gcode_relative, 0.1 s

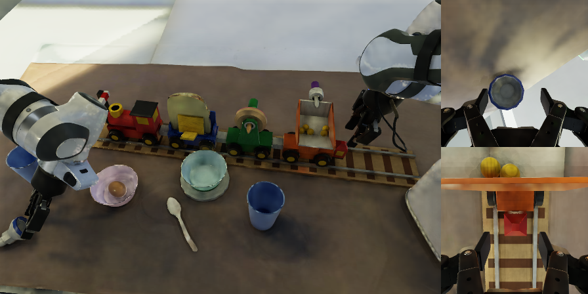R 553 -261 113, 1 20 -98, 100 -8 -1, 56. L 279 497 42, -56 50 -66, -82 -48 33, 77. Camera 9 2 705, 63 8 -77, 9 -100 -3

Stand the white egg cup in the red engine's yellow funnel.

T1 G91 G1 X0.0 Y0.0 Z0.0 A0.0 B0.0 C0.0 S56.2
T2 G91 G1 X-1.5 Y1.3 Z-1.7 A-0.2 B0.2 C0.0 S76.3
